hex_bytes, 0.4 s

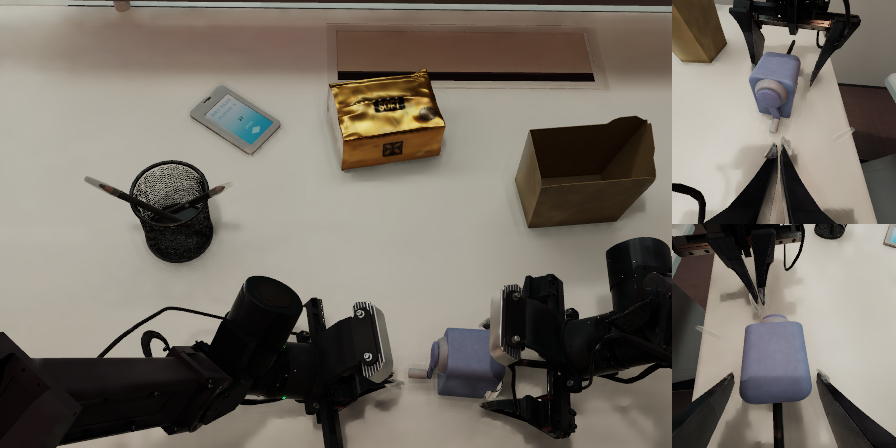R 202 818 296, -71 70 7, 12 2 99, 87. L 79 830 281, 85 51 10, 14 -4 -99, 5. Camera 866, 3 87 50, 100 -3 0

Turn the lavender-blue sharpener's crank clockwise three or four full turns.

8817F68757F87CC8120108077FD7FE80A7FA7FCF1D
